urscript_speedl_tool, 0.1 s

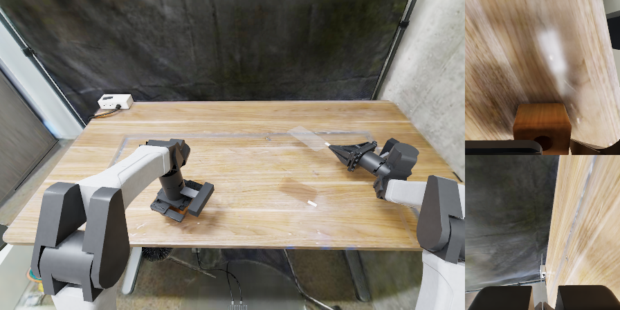R 326 523 520, -50 9 86, 3 100 -9, 1. L -206 600 358, 0 100 -2, -41 -1 -91, 73. Camera 627, -1 73 69, 100 2 0

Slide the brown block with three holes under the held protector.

speedl(in_tool([0.000, 0.000, 0.000, 0.00, 0.00, 0.00]), a=5) # right
rq_move(255) # right
speedl(in_tool([-0.001, 0.002, -0.004, 0.00, 0.00, 0.00]), a=5) # left
rq_move(0) # left
